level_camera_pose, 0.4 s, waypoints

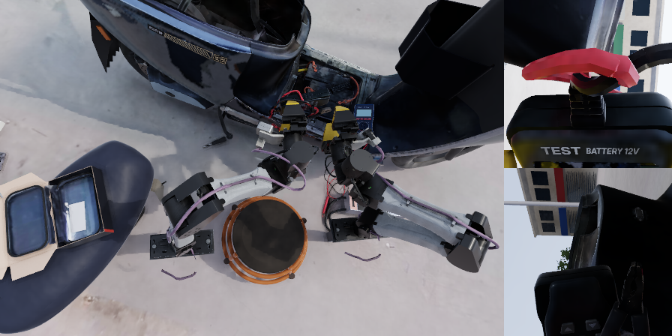R 275 700 399, -11 0 99, 6 100 0, 94. L 146 702 420, -5 -1 100, -6 -100 -1, 75. Camera 953, 5 94 33, 100 -6 0
R569675350489500599506600500094 L537676355495499600494400499075

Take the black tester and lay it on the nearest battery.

R569675350489501599507600500094 L537677355497500600496400500057
